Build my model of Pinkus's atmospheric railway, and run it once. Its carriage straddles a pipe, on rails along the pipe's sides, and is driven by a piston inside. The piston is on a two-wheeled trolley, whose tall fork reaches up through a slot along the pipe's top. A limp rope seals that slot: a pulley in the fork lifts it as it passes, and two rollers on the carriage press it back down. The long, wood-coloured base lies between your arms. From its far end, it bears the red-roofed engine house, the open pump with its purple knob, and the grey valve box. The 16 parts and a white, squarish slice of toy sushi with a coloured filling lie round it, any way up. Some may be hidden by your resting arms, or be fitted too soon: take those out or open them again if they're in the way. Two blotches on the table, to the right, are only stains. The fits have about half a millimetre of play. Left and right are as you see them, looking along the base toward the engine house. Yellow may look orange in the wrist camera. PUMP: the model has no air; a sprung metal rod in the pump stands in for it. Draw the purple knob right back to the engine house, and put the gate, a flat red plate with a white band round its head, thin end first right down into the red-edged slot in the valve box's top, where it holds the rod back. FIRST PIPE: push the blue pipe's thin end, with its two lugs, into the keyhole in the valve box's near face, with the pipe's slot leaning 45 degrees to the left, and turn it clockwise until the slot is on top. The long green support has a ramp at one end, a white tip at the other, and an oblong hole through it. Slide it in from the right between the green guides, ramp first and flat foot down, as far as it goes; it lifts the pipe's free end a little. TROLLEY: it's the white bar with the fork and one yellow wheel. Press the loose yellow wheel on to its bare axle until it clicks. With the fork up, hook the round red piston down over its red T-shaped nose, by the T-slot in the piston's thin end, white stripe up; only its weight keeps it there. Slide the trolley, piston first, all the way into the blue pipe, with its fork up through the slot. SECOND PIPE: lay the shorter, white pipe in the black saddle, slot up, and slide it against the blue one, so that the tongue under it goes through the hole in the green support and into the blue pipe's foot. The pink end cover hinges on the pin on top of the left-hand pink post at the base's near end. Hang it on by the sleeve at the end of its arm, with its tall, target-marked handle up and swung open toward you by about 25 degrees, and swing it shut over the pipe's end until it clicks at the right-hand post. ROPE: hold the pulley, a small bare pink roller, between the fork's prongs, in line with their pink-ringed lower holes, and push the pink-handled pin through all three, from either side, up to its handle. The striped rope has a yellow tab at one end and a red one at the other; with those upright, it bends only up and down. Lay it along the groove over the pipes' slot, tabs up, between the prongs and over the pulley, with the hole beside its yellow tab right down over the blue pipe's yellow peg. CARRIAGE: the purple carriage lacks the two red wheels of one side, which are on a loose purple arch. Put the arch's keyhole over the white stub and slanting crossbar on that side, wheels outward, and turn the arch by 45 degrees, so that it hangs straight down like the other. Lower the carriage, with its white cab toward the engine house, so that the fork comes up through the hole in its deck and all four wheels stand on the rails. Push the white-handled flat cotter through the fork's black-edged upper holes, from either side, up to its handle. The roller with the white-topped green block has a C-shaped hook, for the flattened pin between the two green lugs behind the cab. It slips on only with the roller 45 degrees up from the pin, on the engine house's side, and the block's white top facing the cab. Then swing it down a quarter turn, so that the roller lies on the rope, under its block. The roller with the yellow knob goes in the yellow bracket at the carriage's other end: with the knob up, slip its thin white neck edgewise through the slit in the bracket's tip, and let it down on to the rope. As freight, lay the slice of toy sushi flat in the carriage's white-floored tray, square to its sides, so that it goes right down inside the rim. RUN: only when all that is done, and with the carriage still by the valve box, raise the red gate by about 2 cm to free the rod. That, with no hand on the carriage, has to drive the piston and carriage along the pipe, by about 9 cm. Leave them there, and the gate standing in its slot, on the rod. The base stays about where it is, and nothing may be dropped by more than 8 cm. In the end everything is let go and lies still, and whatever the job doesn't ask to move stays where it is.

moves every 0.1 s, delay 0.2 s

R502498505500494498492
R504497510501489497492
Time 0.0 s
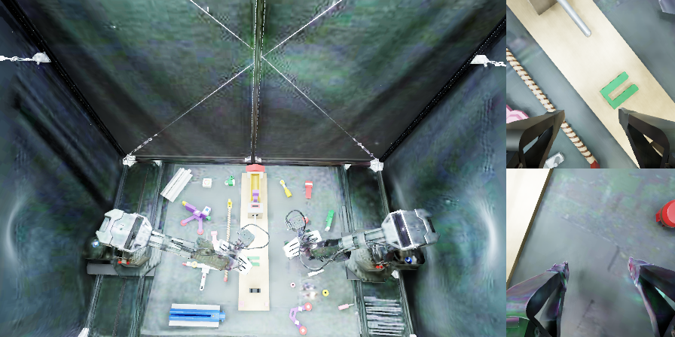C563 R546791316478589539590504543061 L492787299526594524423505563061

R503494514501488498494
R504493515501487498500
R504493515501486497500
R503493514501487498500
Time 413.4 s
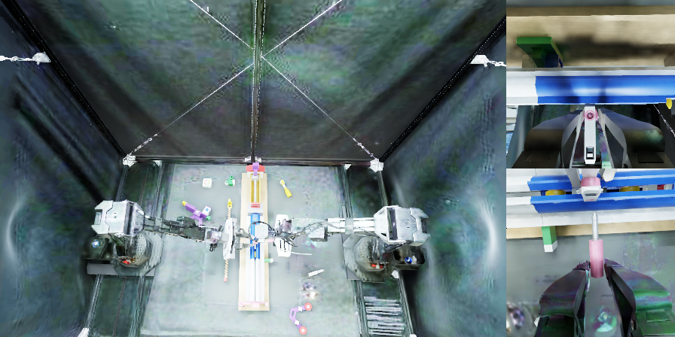C563 R526779311475597500501500600012 L506781312585552499498501400016

R501502499
hold
hold
hold
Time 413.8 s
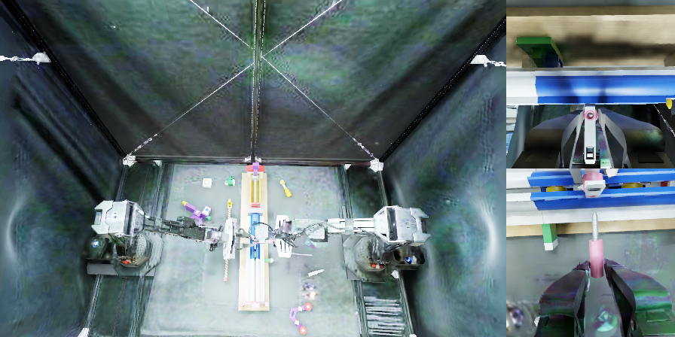C563 R527780311476597500501500600012 L506781312585552499498501400016

hold
R498500500 L500500499
R497501499500500501490
R495500499 L500500499
R493499499500500502490 L500500498
R493499500500500503490 L500499498
R492498500500500503490 L500499497
R494498500 L499500498
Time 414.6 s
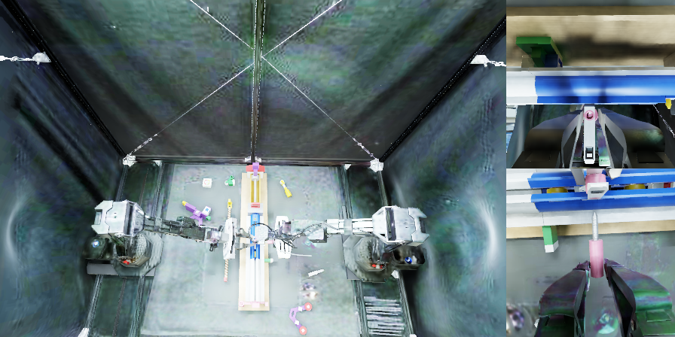C563 R526781310475597500501500600012 L506781312585552499499501400016

R496498499 L500499497
R496496500 L500499497
R496496500 L500499498
R496497500
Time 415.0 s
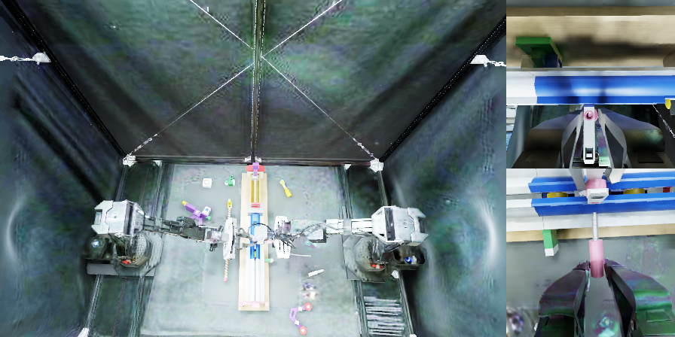C563 R525781310474597500501500600012 L506781312585552499499501400016

R496496500
R497497500
R497497499
R498498500
hold
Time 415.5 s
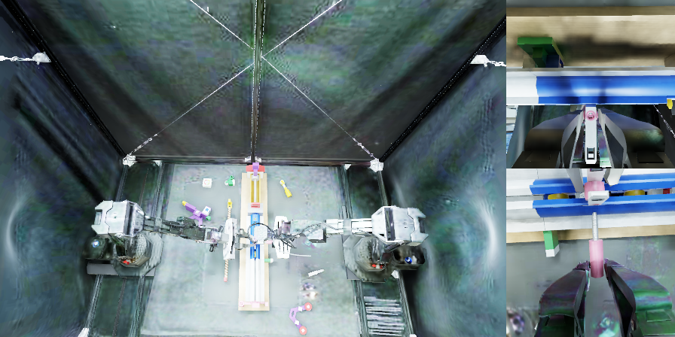C563 R525781310474596500501500600012 L506781311585552499499501400016

hold
hold
hold
hold
hold
hold
hold
hold
hold
hold
hold
R500500501
R499498501500500501490
R499498501
R498498501
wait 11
R500501501500500501490
R501502501
R499502501
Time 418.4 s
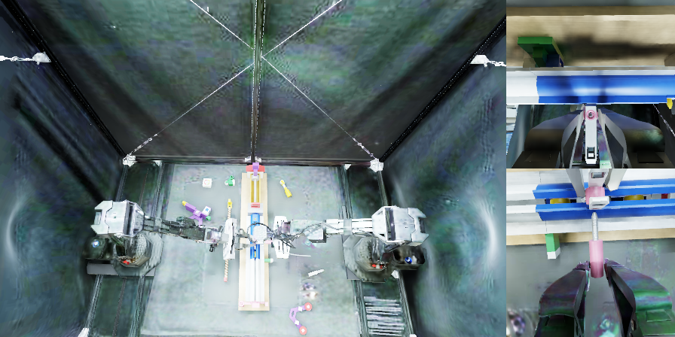C563 R524780310472596500500500600012 L506781311585552499498501400016

R499503500
R496503500
R494503501
R495504500
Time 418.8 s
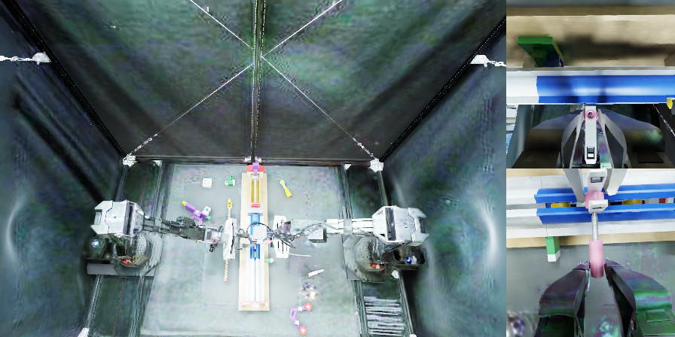C563 R523780310471596500500500600012 L506781311585552499498501400016

R494503500
R495503500
R494503500
R493503500 L501498500
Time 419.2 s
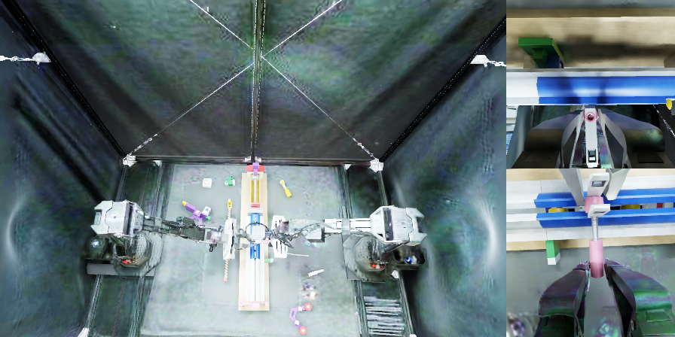C563 R522780311471596500500500600012 L506781311585552499499501400016

R492502500 L502498500
R491501500 L502497499
R490501499 L502497499
R491501500
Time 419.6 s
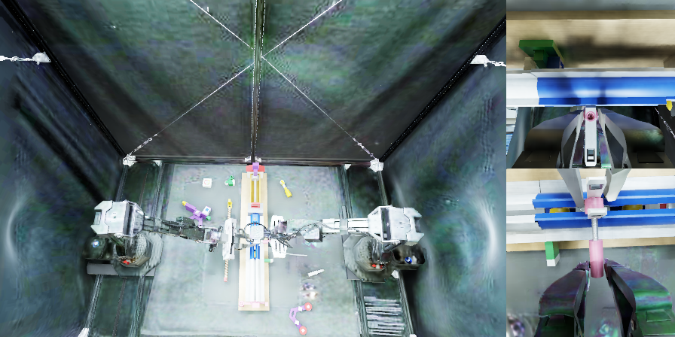C563 R521780311472596500500500600012 L506781311585552499498501400016

R493502499
R493501500
R493501500
R494501500
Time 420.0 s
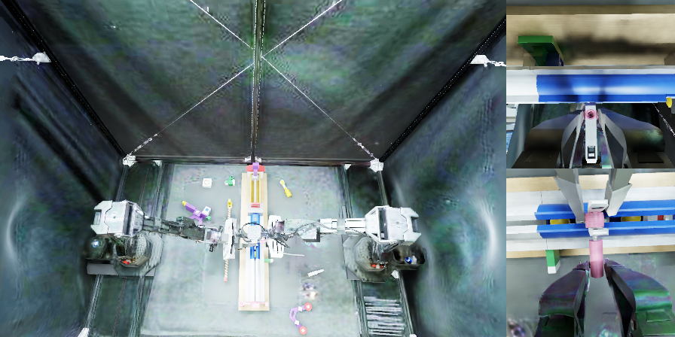C563 R519780311471596500500500600012 L506780311586552499499501400016

R496501499
R497501500
R497501500
R498501500
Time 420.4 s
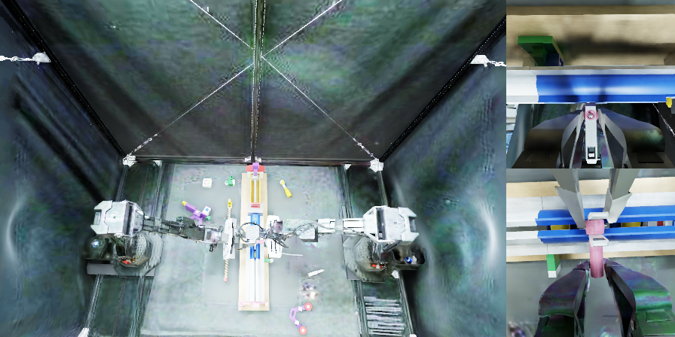C563 R517780311471596500500500600012 L506780311586552499499501400016

hold
hold
hold
hold
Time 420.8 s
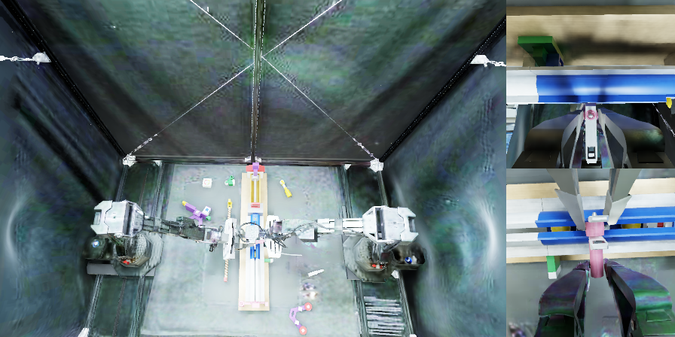C563 R517780311471596500500500600012 L506780311585552499499501400016

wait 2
R500501499500500501520 L501500500500501500514
R500500499500500501520 L500500500500501500510
R500500500500500500516 L501500501499500500508
R502501500 L501499503
R502501500 L500500503
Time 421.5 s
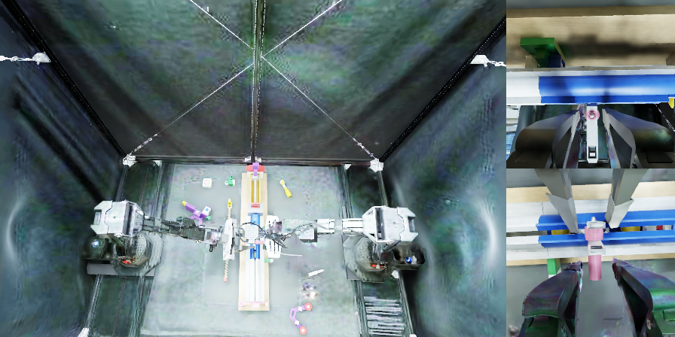C563 R516780311470595500500500600029 L506781311585552498497501400026

L500500503
L500500502
L500500502
L500500502
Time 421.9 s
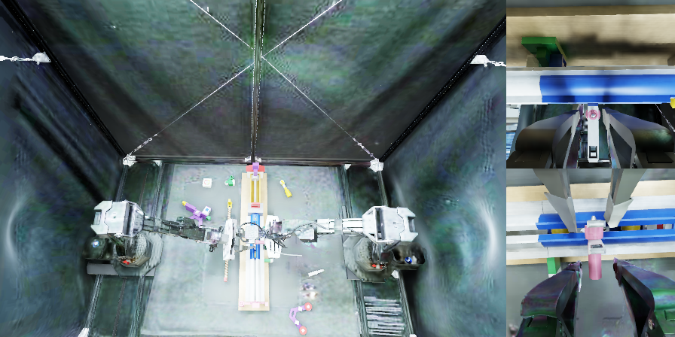C563 R516780311471596500500500600030 L506780310585552498497500400026

R502495500 L494498502
R504489500 L489495502
R504489500 L490493502
R503485500 L487493502
R503483501 L485492501
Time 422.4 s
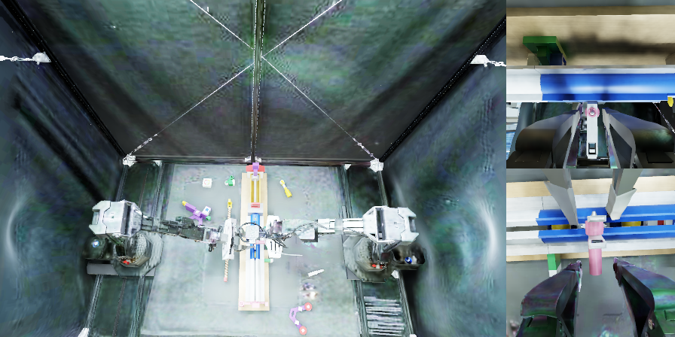C563 R517780310472596500500500600030 L505779311585552498497500400026

R504480500 L483491501
R504478501 L482492500
R503483501 L485495500
R501489501 L490498500
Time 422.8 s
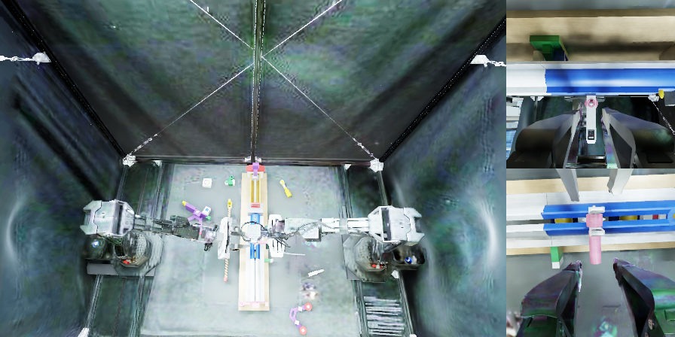C563 R519775310472596500500500600030 L501777311585552498497500400026

R500494502 L494500500
R499495502 L496501501
R498495501 L496502501
R498495502 L496502501
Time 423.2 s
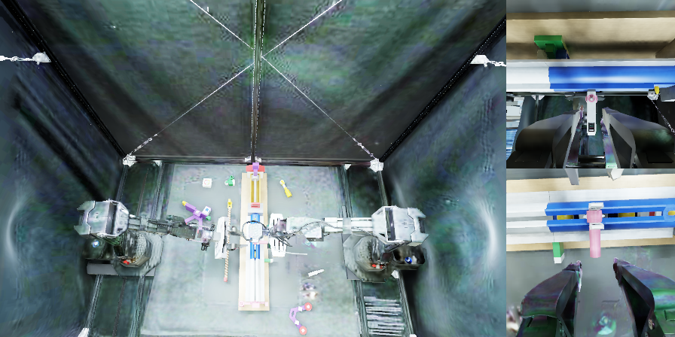C563 R520773310472596500500500600030 L499775311586552498497500400026

R499497501 L496502500
R500498501 L497501500
hold
hold
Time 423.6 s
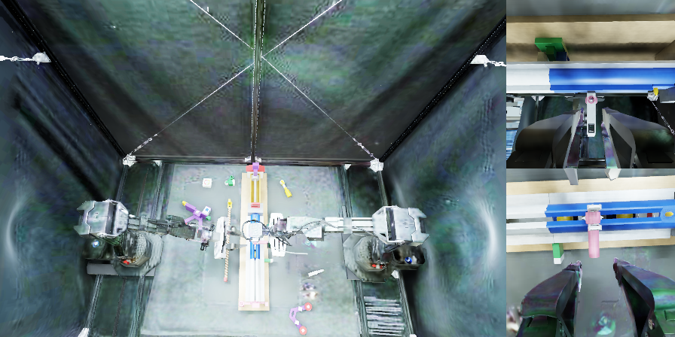C563 R519772310471596500500500600030 L498776311585552498497500400026

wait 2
L497502495495496503500
L494504491489492507500
L492505485485491510500
L493503482483490511500
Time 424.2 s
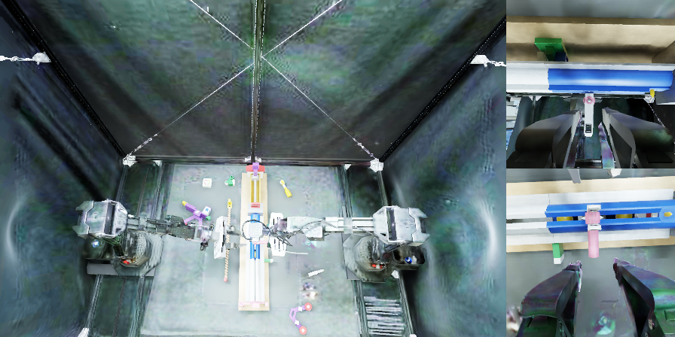C563 R520771311471596500500500600030 L497776312584554499502496400026

L495502482484490510500
L496501483485489510500
L495501482485489510500
L495500483485488511500
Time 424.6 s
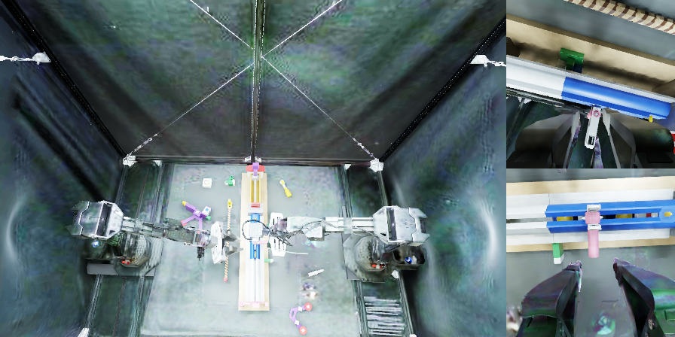C563 R520771311471596500500500600030 L494779307576565499517478404026

L496501483485488511500
L496500483486488511500
L496500484486488511500
L496500483486487511500
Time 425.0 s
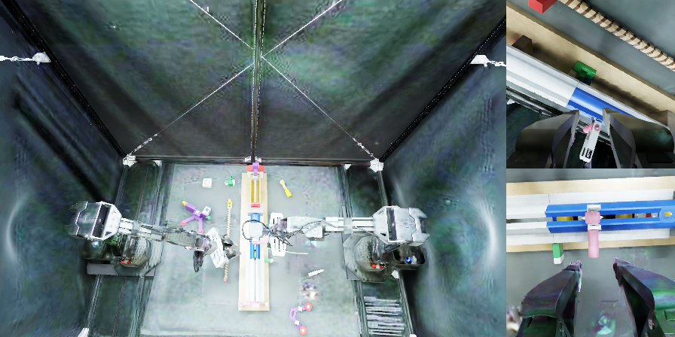C563 R520771311471596500500500600030 L490780302566575497536465413026

L496500484486487511500
L496501483487487512500
L496502483488487512500
L496503483488487513500
